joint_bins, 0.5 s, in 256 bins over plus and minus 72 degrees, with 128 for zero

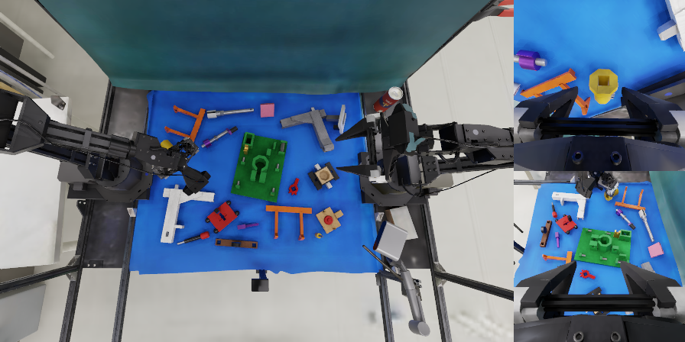R joints 0 -52 47 -1 40 1, 7 -198 299, 3 81 -59, 100 -2 2, 65. L joints -1 -4 50 18 61 34, 53 279 62, 29 26 -92, -69 72 -2, 65. Camera -147 15 801, 21 -2 -98, 2 -100 2

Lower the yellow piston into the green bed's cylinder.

128 128 128 128 128 128 255 131 129 134 129 121 129 255
